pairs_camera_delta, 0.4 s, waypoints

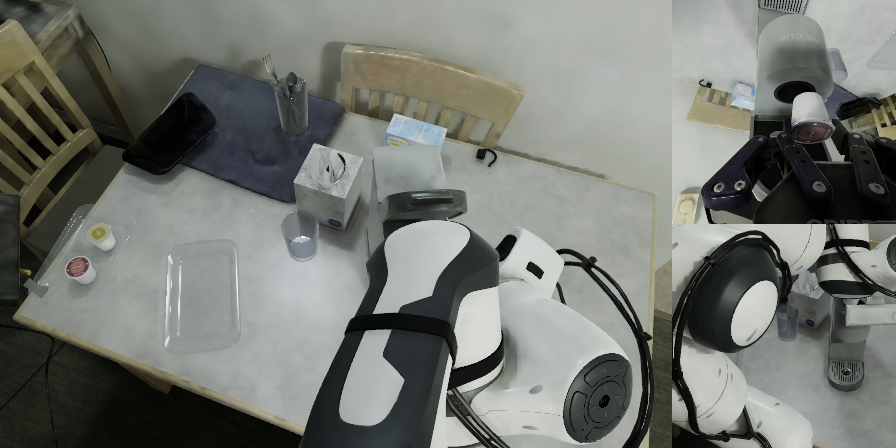R 121 47 678, -19 -21 96, -97 18 -15, 46. Camera 946, 0 -51 -86

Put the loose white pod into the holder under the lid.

position x=+9 y=-9 z=+18 rotation rx=+0.1 ry=+2.6 rz=-0.5 grip=-40
